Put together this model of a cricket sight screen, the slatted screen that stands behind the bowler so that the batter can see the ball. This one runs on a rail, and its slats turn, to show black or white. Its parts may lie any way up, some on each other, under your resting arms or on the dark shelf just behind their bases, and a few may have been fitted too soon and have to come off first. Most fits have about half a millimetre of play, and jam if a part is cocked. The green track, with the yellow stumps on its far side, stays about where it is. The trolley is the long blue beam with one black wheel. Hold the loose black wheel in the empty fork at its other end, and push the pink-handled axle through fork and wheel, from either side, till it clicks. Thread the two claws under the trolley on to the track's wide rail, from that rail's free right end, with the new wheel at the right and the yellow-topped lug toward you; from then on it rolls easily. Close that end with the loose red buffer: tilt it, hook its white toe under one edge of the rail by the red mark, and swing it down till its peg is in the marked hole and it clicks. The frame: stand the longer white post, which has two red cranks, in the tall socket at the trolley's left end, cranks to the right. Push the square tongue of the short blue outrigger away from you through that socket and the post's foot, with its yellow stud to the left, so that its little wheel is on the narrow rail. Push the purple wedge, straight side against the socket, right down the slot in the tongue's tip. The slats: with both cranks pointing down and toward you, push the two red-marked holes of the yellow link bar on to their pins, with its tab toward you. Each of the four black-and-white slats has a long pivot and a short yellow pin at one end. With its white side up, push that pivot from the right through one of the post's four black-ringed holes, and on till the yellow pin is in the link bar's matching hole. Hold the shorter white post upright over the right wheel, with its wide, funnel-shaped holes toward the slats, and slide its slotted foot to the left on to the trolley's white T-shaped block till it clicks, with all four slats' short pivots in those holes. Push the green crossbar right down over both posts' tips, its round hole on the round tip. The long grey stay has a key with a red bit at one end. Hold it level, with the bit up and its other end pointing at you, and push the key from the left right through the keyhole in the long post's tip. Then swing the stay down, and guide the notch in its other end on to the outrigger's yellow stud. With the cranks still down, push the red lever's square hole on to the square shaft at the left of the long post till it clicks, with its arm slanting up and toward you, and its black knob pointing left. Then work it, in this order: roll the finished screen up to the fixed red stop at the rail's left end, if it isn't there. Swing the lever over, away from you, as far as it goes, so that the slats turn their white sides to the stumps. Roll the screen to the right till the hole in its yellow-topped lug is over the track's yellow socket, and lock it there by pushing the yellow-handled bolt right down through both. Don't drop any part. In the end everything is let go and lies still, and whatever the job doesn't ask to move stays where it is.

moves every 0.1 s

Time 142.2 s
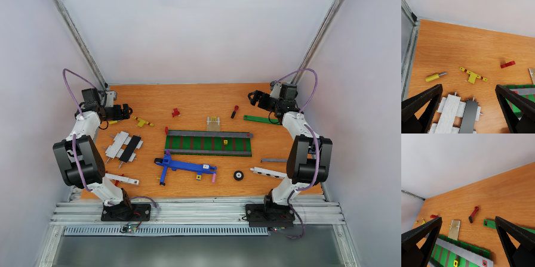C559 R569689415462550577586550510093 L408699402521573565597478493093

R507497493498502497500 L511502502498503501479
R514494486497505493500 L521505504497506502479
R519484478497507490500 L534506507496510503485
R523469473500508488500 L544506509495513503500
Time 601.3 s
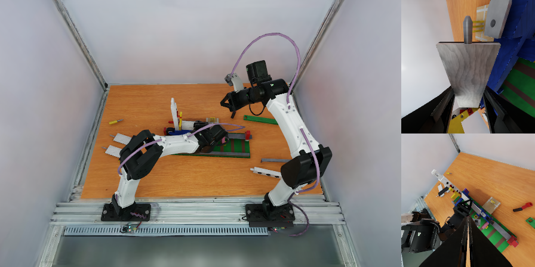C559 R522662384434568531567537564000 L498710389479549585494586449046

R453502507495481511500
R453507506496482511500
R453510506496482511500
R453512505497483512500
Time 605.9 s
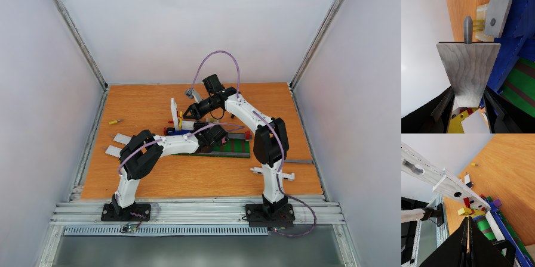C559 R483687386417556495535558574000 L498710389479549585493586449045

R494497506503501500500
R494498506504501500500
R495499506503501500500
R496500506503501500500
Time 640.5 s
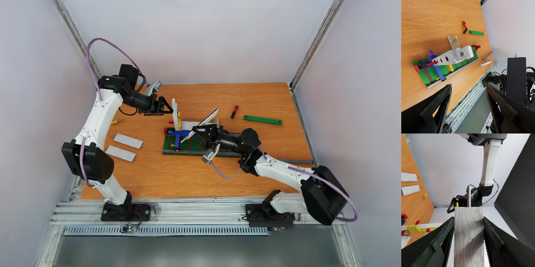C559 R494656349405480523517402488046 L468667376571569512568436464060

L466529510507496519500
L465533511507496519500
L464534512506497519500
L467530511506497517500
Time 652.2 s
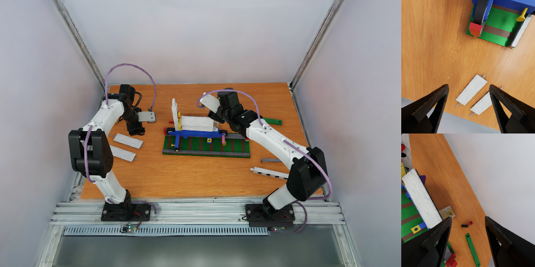C559 R519674396472554579548437561057 L430709385511598518522515404071

R538474494492512513500 L479532492495517513500
R539475492492513514500 L479531491495518513500
R535480491493512513500 L480530492495516513500
R538479489493513513500 L479530490494517513500
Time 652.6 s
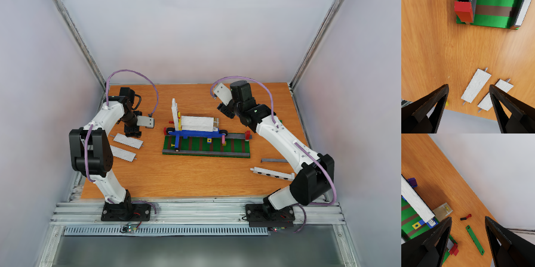C559 R530668396477556580564447556057 L427712384505598517505516401071

R539478487493513514500 L478530490493518514500
R534480487493511513500 L480529490493516512500
R537479484494513514500 L479530488492517512500
R537480481493513515500 L479530486492518512500
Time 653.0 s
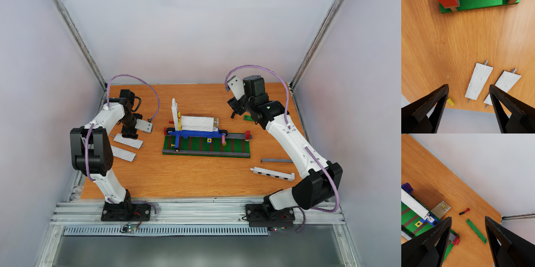C559 R541662395482558580577458548057 L423716383499599515487515402071

R532485482494511513500 L481527487492515511500
R534483480494513514500 L481527486491514511500
R534483477494514514500 L482526487491513511500
R528487478494511512500 L484525486492510509500
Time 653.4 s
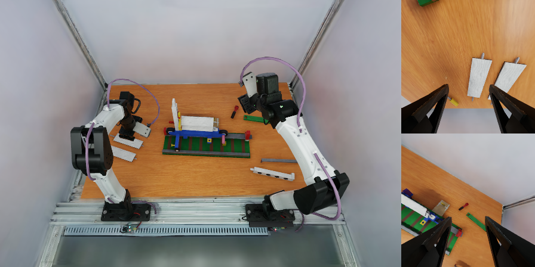C559 R551657391486560579587469538057 L420718383495599513473511404071

R532485475495513514500 L485524485492508508500
R533486472495514515500 L486523485492506507500
R526490476495511513500 L488520487493505506500
R526488474496512513500 L490519488493503505500
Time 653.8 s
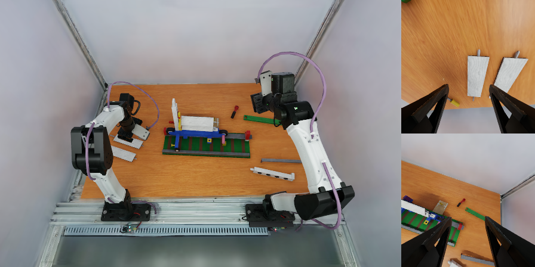C559 R561653386491561579595481525057 L418720382492599512466509406071

R522490475497511513500 L491518489493501504500
R521492475497511512500 L492518489493500504500
R520493476498510511500 L492518489493500504500
R516493478499508510500 L492517489494499504500
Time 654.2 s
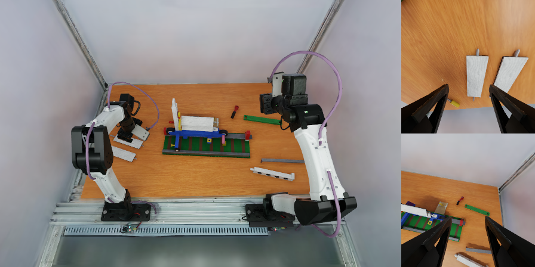C559 R567650381495562579599491514057 L418721381491599511465507407071

R513495481499507509500 L493515489494499503500
R511497483499505507500 L495510492496499502500
R506498487499503505500 L498503497
R505500488499502504500
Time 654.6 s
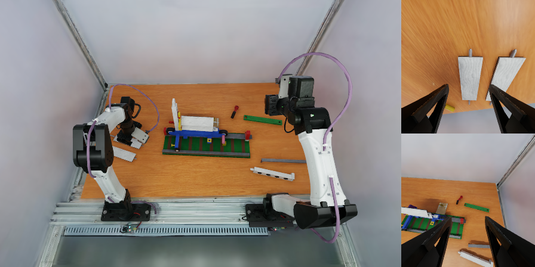C559 R571650378496562578600496508057 L416725379489599506466502406071

R504502489499502504500
R505503488500502504500
R506505487500502503500
R505508488499501503500
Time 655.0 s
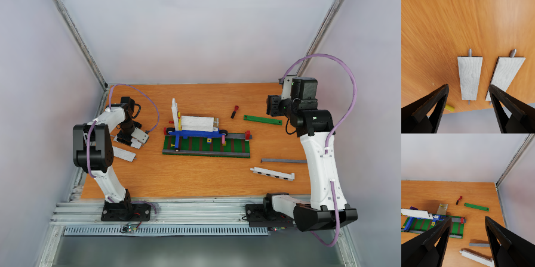C559 R572648376497561579600499504057 L416725379489599506466502406071

R503510491498501502500
R501511494497500502500
R500511495497499501500
R500511495497499501500
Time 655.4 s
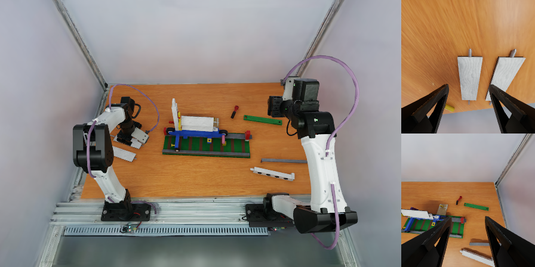C559 R573648375498560580600500503057 L416725379489599506466502406071

R500511495497499501500
R500511495497499501500
R500509496
R500505497
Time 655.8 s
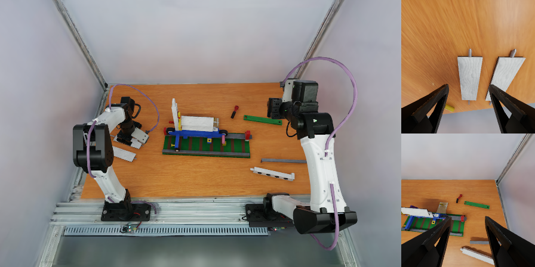C559 R573651374497562578600501503057 L416725379489599506466502406071

R499501498
hold
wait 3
L499505502501502500500
L498511503501503499500
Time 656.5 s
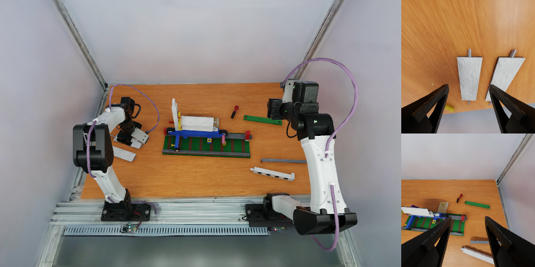C559 R573651374496562578600501504057 L416725378489599506466502406071

L498515504501503499500
L498516506502503499500
L497513507
L497514506
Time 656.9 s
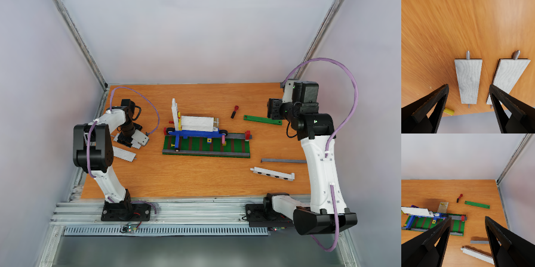C559 R573651374496562578600501504057 L416728378489599507464503407071

L498515506
L498516505
L498517503
L498516502499501499500
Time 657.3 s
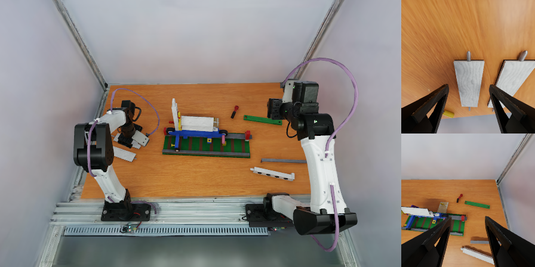C559 R573651374496562578600501504057 L415730379489599508464503407071

L498516502
L499514502
L499512502
L499509502
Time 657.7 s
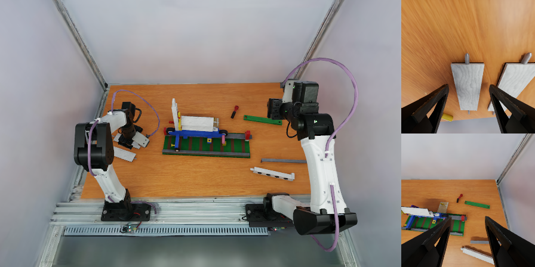C559 R573651374496562578600501504057 L415732378489599508464503407071

L499508503
L499508503
L499507502
L500504501
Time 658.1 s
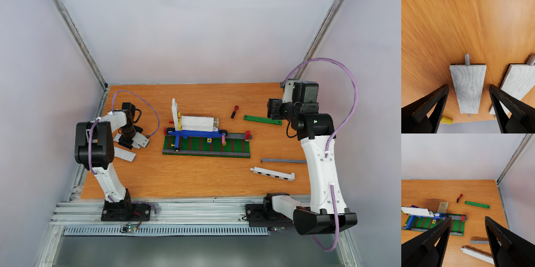C559 R573651374496562578600501504057 L415734379489599507463502407071

hold
hold
L500499500499500500464
L500499500499500500464
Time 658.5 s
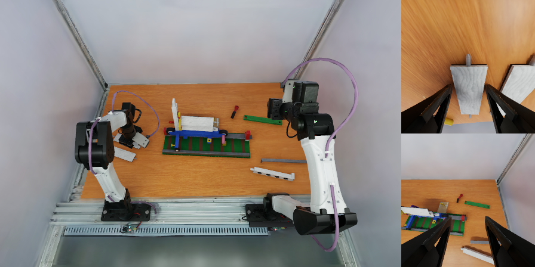C559 R573651374496562578600501504057 L415734379490599507463503407053

L500499500499500500476
L500499500499500500490
L500499500499500500490
L500499500499500500490
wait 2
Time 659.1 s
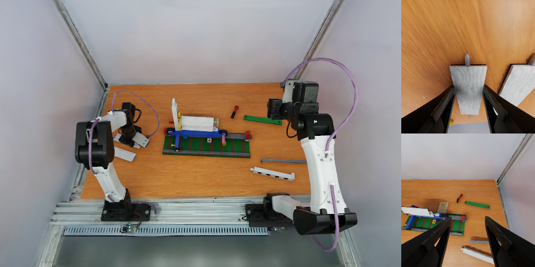C559 R573651374496562578600501504057 L415734379490599507463502407046

hold
hold
hold
hold
L500491497499499500490
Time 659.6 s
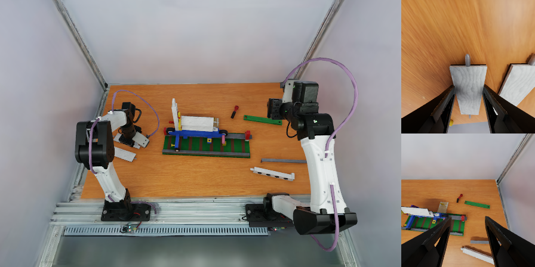C559 R573651374496562578600501504057 L415734379490599506463502407046

L500482494498498500490
L507475494499497500490
L513469497501496500490
L526467495503496500490
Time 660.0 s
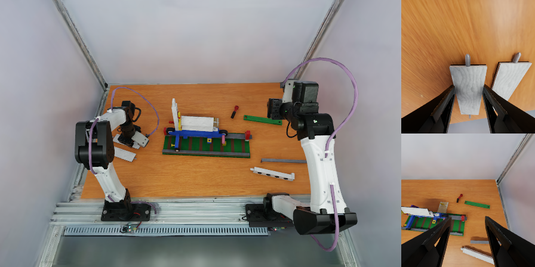C559 R573651374496562578600501504057 L416731377490599501465497406046

L537467494504496500490
L538471493504497500490
L539473490504496500490
L537474489504494500490
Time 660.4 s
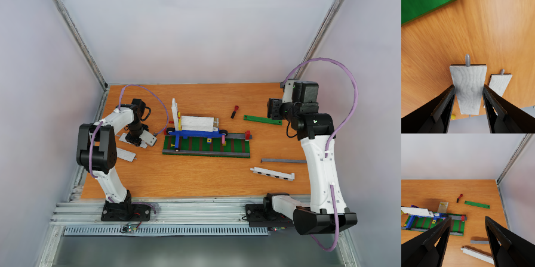C559 R573651374496562578600501504057 L427725374490600501465498407046

L540472488505494500490
L542470487506495500490
L541469486507494500490
L539469484507494501490
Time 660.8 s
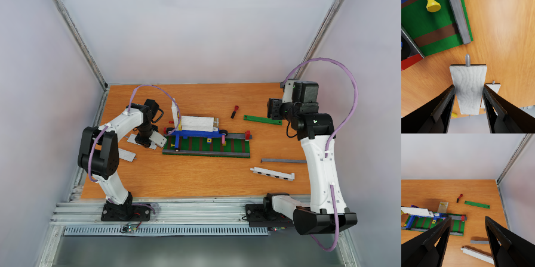C559 R573651374496562578600501504057 L440719370490600503465499406046

L526475489506494501490
L525475489507494501490
L525474488508493501490
L531470485509493501490
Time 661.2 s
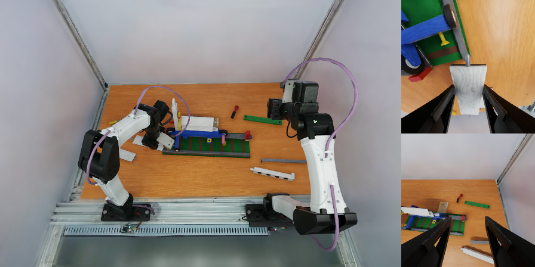C559 R573651374496562578600501504057 L449715365490599504468500405046

L543462480512494500490
L548457477515492499490
L550453476518490498490
L550450477521489497490
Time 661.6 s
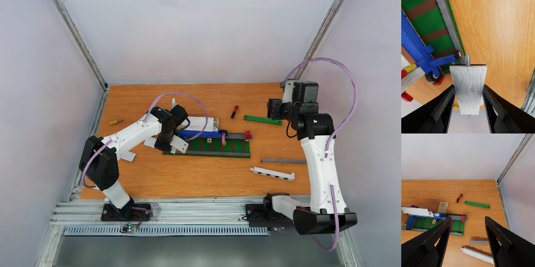C559 R573651374496562578600501504057 L466705357490599514468510406046

L550447483524487494490
L551445488526486491490
L550444497528486488490
L550445503529486486490
